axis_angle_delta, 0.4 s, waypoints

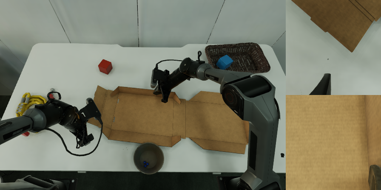R 407 -53 42, 4 50 -86, 99 -14 -3, 2. L 219 252 82, 10 3 -99, -83 -55 -10, 98. Camera -1 17 750, 49 -1 -87, -2 -100 0

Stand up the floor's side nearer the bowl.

right position: -1.7 -0.5 -2.4; rotation: -0.39 0.86 0.32 4.0; gripper: 0.0
left position: 0.3 0.3 -5.3; rotation: -0.58 0.80 -0.13 3.8; gripper: 10.0
